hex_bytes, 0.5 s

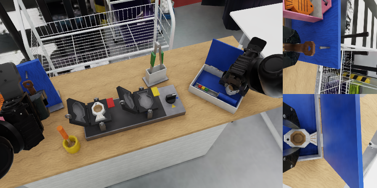R 356 703 502, 25 92 31, 79 -1 -61, 41. L -322 554 374, -33 60 73, 91 0 41, 16. Camera 835, 0 83 56, 100 0 0

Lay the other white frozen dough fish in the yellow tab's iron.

7306EC5C88737F86DAFFF800800800800800800FFF
